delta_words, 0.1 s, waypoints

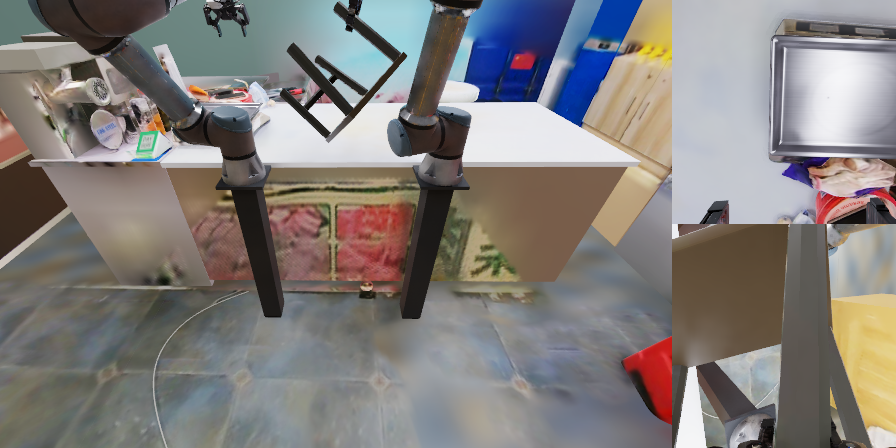R 41 76 1114, -28 81 -51, -3 -53 -84, 34. L -393 123 1342, 0 90 44, -100 0 1, 88. Camera 534, -1 61 79, 100 1 0

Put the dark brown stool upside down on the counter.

R left 9 down 1 away 50 ccw 1 close 34 L open 1
